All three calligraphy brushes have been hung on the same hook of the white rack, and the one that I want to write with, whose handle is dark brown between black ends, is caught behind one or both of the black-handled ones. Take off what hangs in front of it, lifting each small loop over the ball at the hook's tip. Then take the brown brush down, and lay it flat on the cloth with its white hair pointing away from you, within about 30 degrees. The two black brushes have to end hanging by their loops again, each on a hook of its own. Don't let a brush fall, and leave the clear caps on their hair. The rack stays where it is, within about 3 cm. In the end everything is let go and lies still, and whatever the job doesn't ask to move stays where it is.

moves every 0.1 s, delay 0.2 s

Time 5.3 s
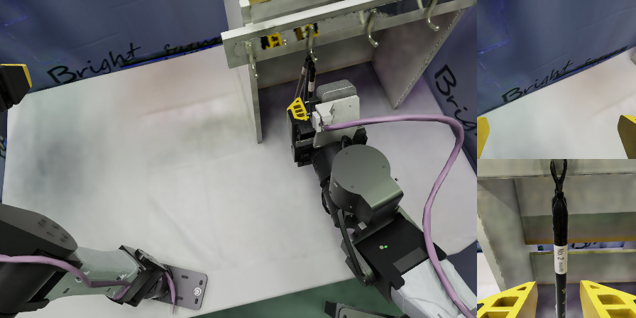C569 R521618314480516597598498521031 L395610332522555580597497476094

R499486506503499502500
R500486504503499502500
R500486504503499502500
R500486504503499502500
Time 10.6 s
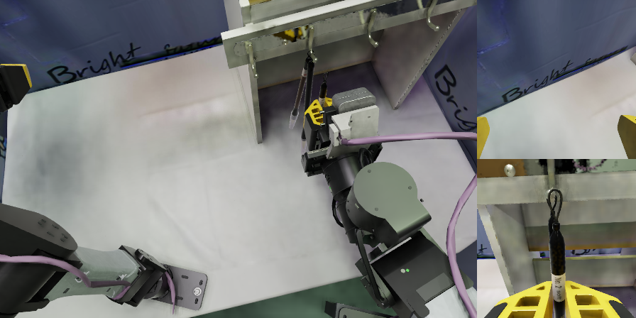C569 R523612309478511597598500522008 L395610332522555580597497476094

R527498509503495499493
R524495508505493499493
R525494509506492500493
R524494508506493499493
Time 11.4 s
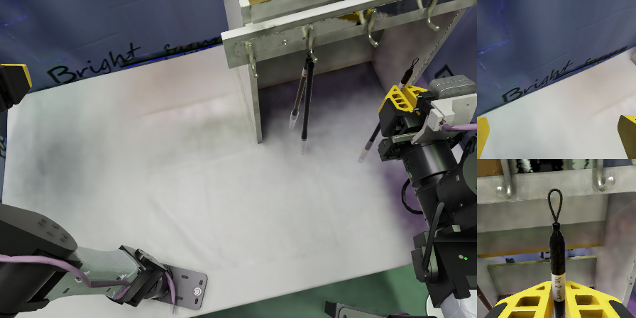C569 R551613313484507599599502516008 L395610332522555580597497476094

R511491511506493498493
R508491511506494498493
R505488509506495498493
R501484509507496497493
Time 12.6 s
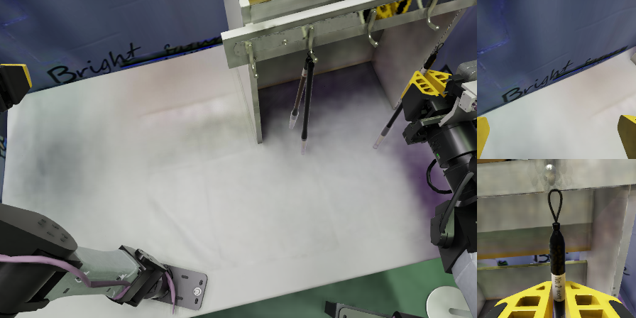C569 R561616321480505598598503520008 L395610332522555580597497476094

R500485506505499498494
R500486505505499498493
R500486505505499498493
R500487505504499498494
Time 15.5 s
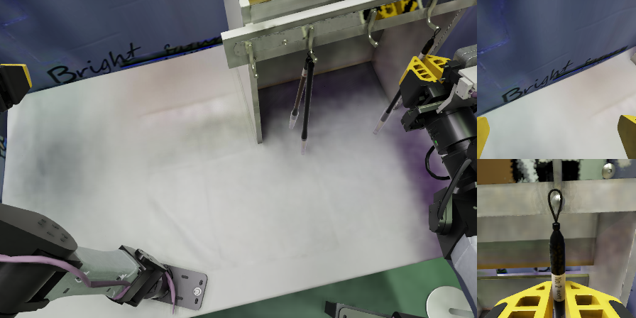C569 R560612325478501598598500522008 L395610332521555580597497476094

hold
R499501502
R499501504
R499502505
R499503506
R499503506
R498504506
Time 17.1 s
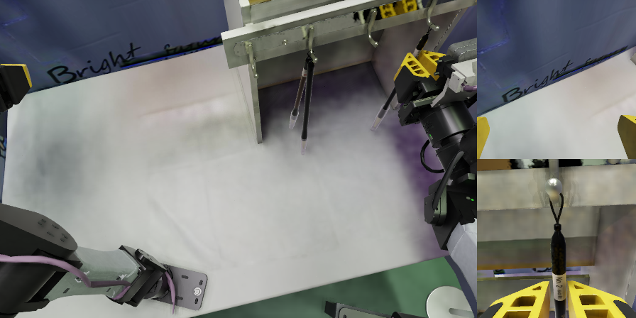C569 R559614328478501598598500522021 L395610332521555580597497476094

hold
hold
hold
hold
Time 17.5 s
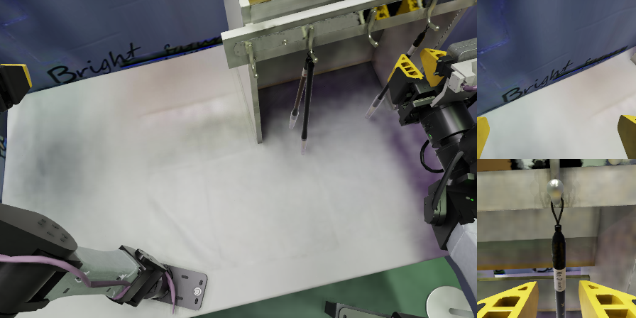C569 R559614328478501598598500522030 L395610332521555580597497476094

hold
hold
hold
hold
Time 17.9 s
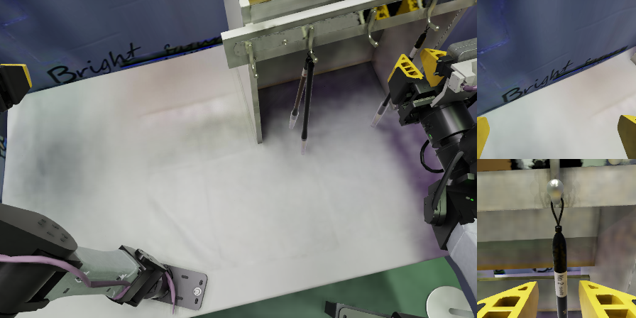C569 R559614328478501598598500522030 L395610332521555580597497476094

hold
hold
hold
R501502491
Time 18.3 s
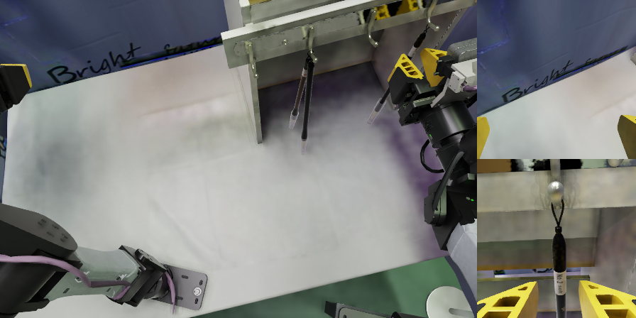C569 R559614328478501598598500522030 L395610332521555580597497476094

R503502483
R500503470498500500500
R499505463496500500500
R482508469494499500500
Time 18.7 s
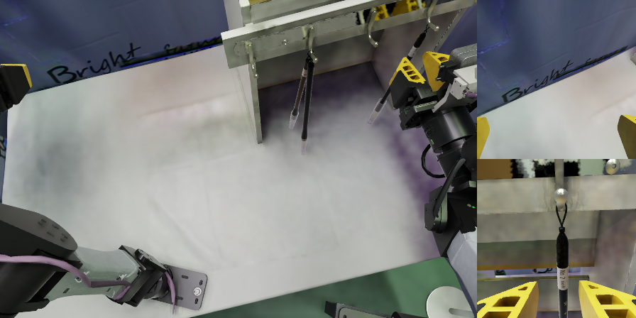C569 R559613326478499598598499522030 L395610332521555580597497476094

R469511479492499500500
R465517490491499501500
R465521494490501500500
R469521494490505500500
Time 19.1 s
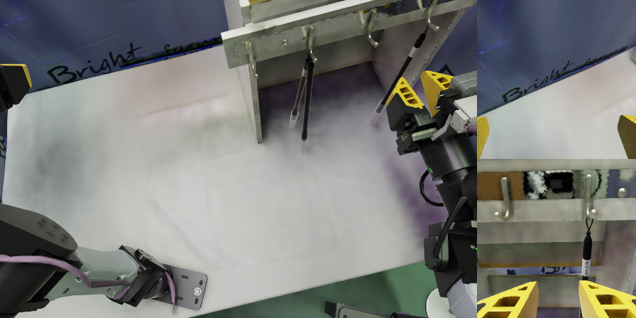C569 R552608314476497597597498524030 L395610332521555580597497476094

R471517494491505499500
R472514493492506499500
R473513494492507499500
R473510495493507499500
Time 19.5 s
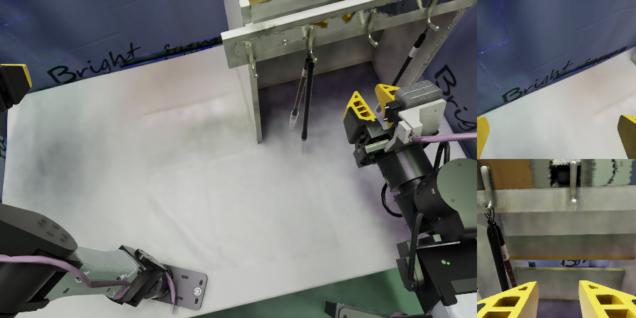C569 R539610311472501596596500528030 L395610332521555580597497476094

R473506500495507499500
R476502506496508500500
R481501509497507500500
R490500515498506501500
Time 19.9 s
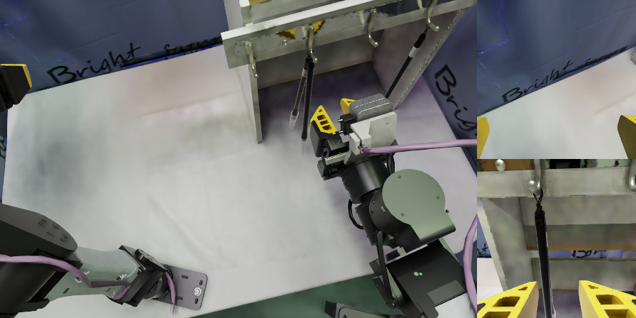C569 R526613308473507596596499527030 L395610332521555580597497476094

R497497519500506501500
R497495521501504502500
R496493519502503502500
R496490515502502503500
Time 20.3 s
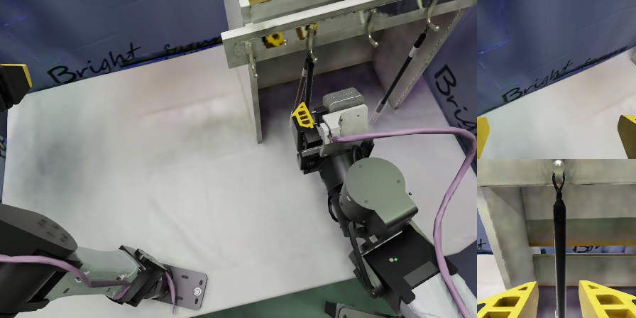C569 R522616311476512596597498524030 L395610332521555580597497476094

R497490514503501503500
R498490513503501503500
R499492514502501503500
R498493514
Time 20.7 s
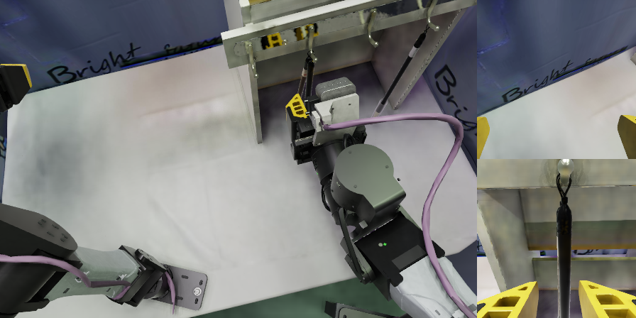C569 R520616315477512597597498523030 L395610332521555580597497476094

R497492514502500502500
R497493510
R498493507
R498493505
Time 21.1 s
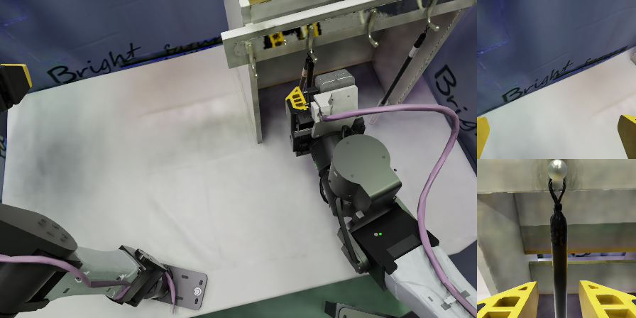C569 R520616318479512597598498522030 L395610332521555580597497476094

R498493505
R498493505
R498493505
R499495505
R499497503
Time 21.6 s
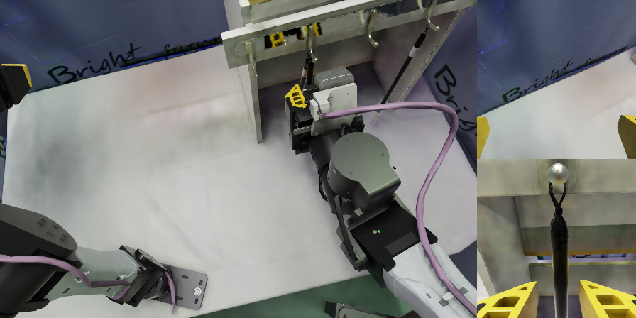C569 R520616319479511597598498522030 L395610332521555580597497476094

hold
hold
hold
hold
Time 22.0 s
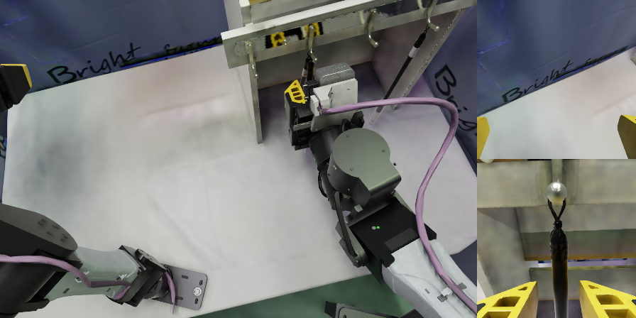C569 R520614320478510597598499522030 L395610332521555580597497476094

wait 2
R500501500500500500471
R500501500500500500471
R500501500500500500488
R500501500499500500492
R500501500500500500492
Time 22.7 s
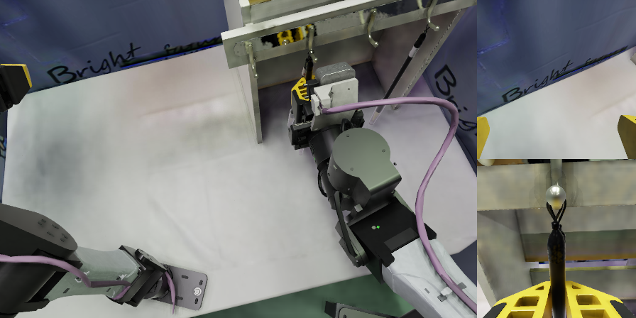C569 R520614320478509597598499522009 L395610332521555580597497476094

R500501500500500500492
R500499499
R500498498
R499497498
R499497498
R500496496
R501496495
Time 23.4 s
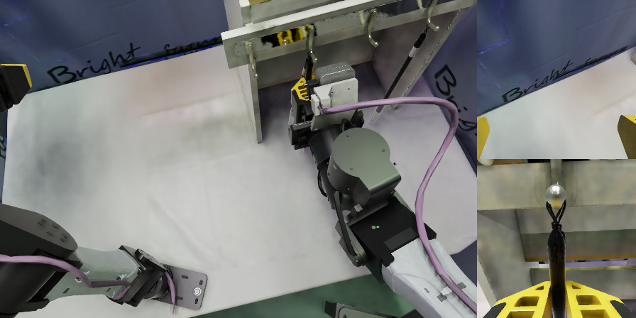C569 R520614320478509597598499522009 L395610332521555580597497476094

R501495493
R501494492
R501494491
R501495491
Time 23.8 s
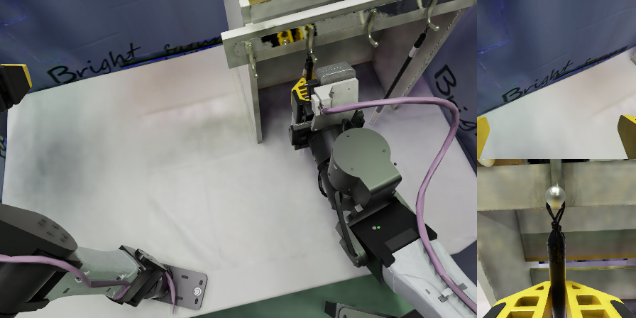C569 R520614319478510597598499522009 L395610332521555580597497476094

R501496490
R501497490
R502498490
R502498489
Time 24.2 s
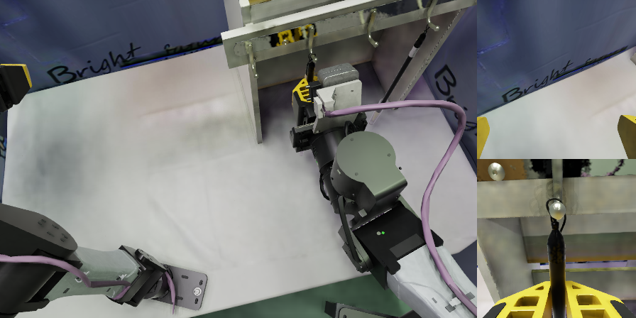C569 R520612318478509597598500522009 L395610332521555580597497476094

R502499489
R502501488
R500502490
R500503491
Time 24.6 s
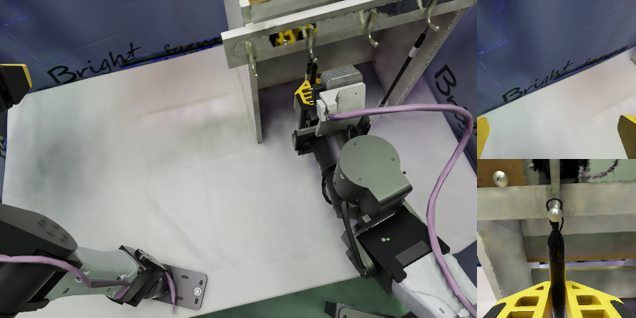C569 R521611316478509597598500522009 L395610332521555580597497476094

R501504494
R502505495
R502506495
R502506495
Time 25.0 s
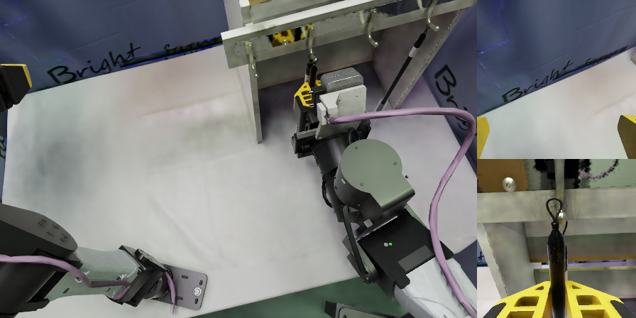C569 R520610315478508597597500522009 L395610332521555580597497476094

R502505496
R501503497
R501502499
R500502499
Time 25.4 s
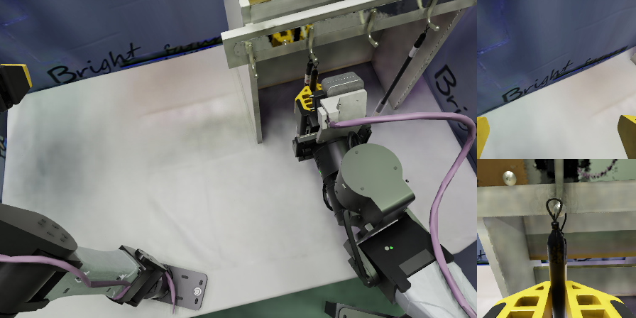C569 R521611314478509597598500522009 L395610332521555580597497476094

R500503500
R500503500
hold
hold
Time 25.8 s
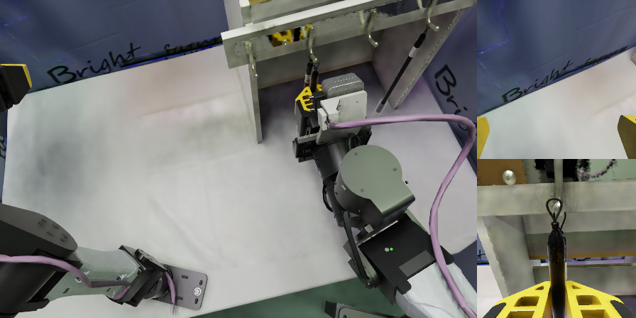C569 R521611314478509597598500522009 L395610332521555580597497476094

hold
hold
hold
hold
hold
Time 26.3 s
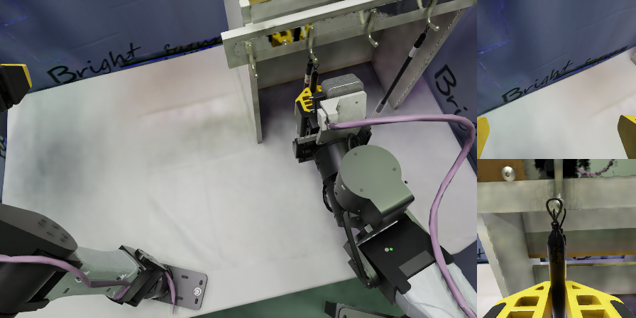C569 R521612314478509597598500522009 L395610332521555580597497476094

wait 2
R504499493
R508498485501500500492
R522497486503500501492
R532495492504500501492
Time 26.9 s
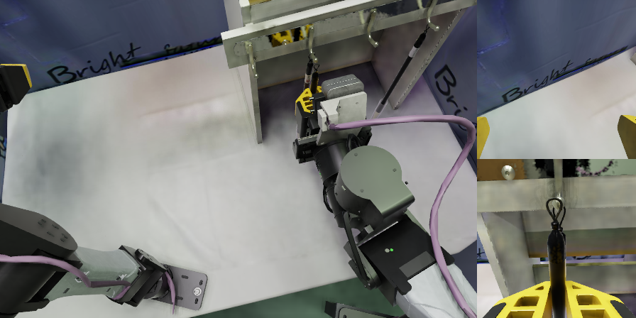C569 R521612314478510597598500522009 L395610332521555580597497476094

R539496502505500501492
R535497507504498500492
R525496507505496500492
R510492504505494500492
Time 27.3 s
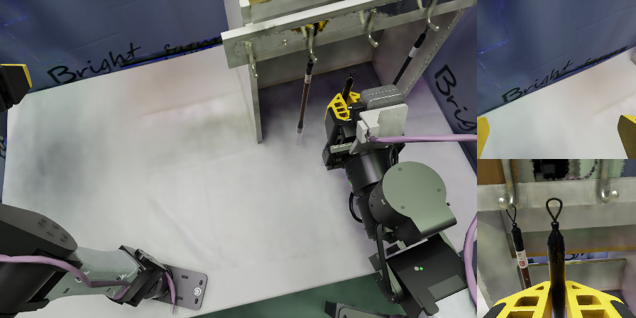C569 R533611311483506598599500517009 L395610332521555580597497476094

R504491506506494501492
R504491508505494501492
R508493511505496501492
R505494508504497500492
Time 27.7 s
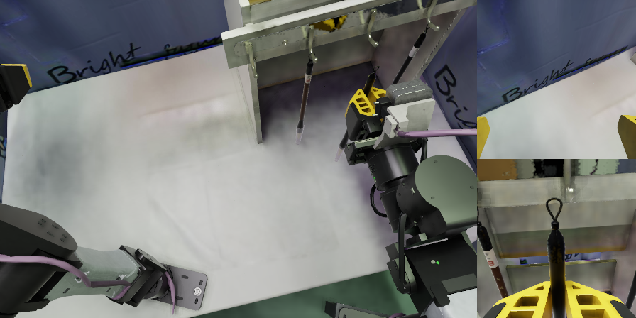C569 R539612312482505598598501518009 L395610332521555580597497476094

R499493508504497500492
R497492508505497500492
R498493511504498500492
R499492511504499500492
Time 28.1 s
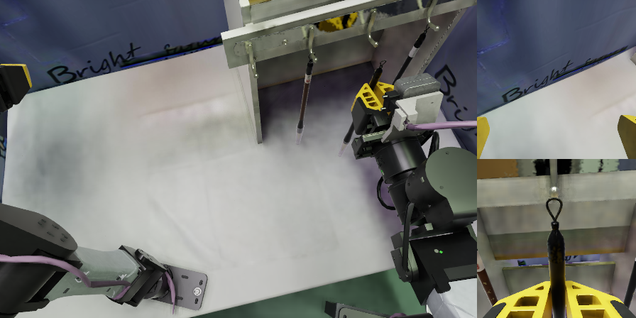C569 R541613315480505598598501520009 L395610332521555580597497476094

R499489511505499500492
R499486511506499500492
R499483508506499500492
R500481506506500500492
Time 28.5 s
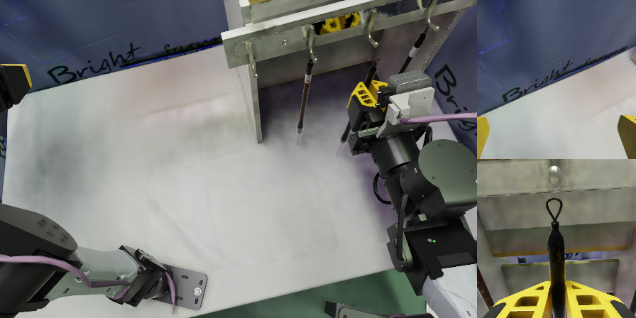C569 R541615317479506598598501521009 L395610332521555580597497476094

R500480504506500500492
R500480504506500500492
R500482504506499500492
R500482504506499500492
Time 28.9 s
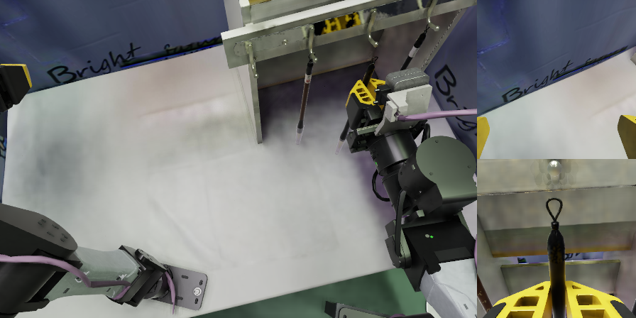C569 R540616318479506598598501521009 L395610332521555580597497476094

R500484503505500500492
R501491502503500500492
R501497501
hold
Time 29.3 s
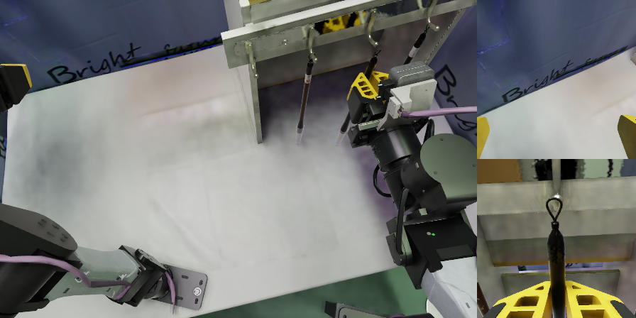C569 R540612319479502598598500521009 L395610332521555580597497476094

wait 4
R500502502
R500503504
R500502504
R500500502
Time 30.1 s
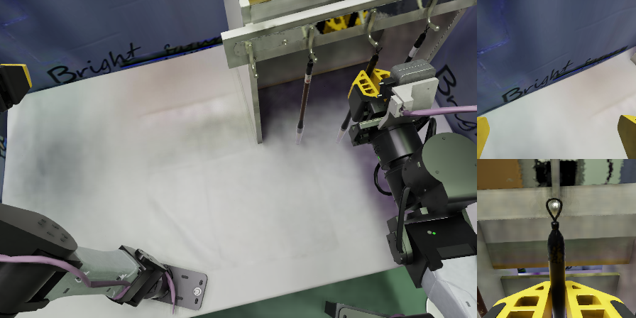C569 R540611320479501598598500521009 L395610332521555580597497476094

R500496500
R500495500
R500496500
R500496500
R500497500
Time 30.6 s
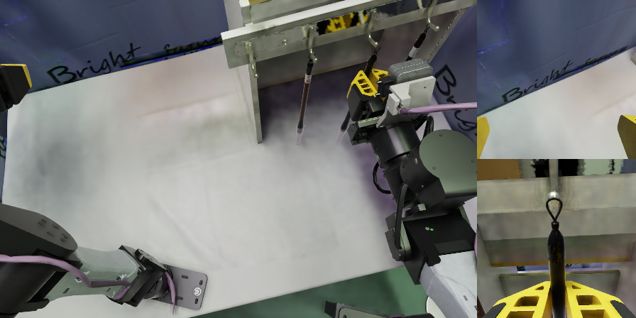C569 R540613320479502598598500521009 L395610332521555580597497476094

hold
hold
hold
hold
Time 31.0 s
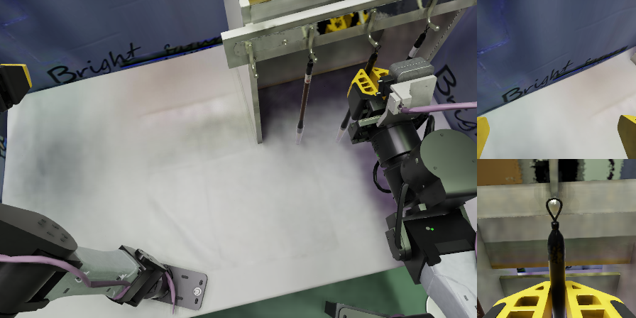C569 R540612321479502598598500521009 L395610332521555580597497476094

hold
R499500501
R499500503
R499501503
R499502502
R499503501
R499503501
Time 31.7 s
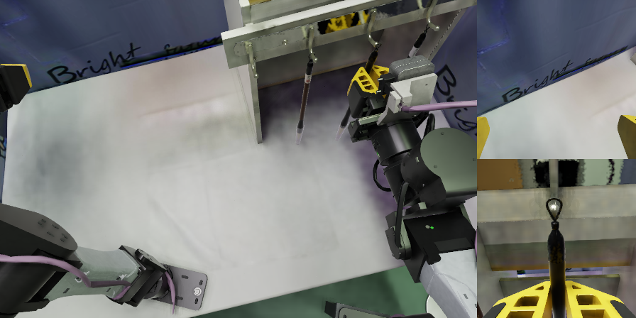C569 R540611321479501598598500521009 L395610332521555580597497476094

R499503501
R499503501
R499503500
R500502500
hold
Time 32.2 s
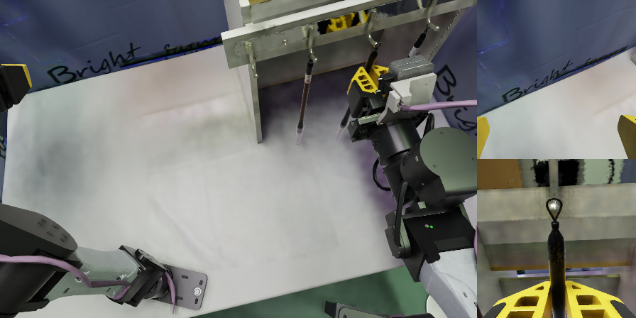C569 R540611321479501598598500521009 L395610332521555580597497476094

hold
R499502501
R499502503
R499503505
R499503506
R499503507
R499505507
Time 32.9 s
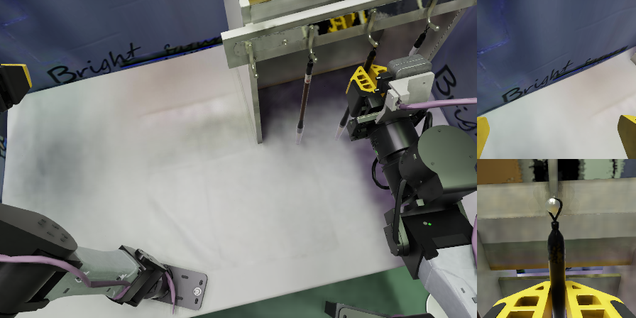C569 R540612322479501598598500521009 L395610332521555580597497476094

R499504505
R499501502
hold
hold
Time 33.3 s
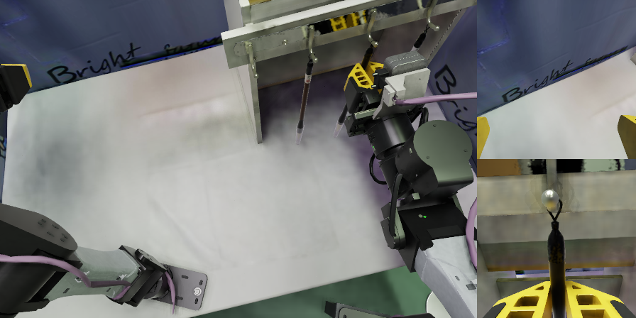C569 R540613324478501598598500522009 L395610332521555580597497476094

hold
R500500500500500500522
R500500500500500500522
R500500500500500500518
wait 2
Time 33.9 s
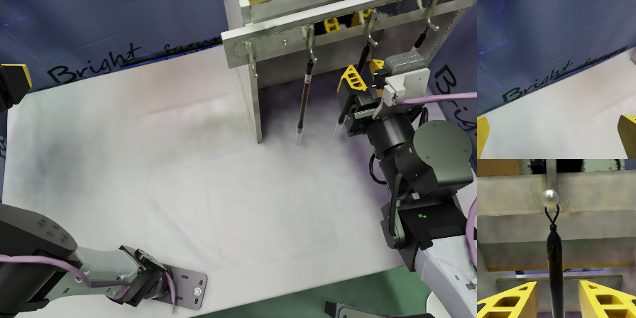C569 R540613324478501598598500522030 L395610332521555580597497476094

hold
hold
hold
hold
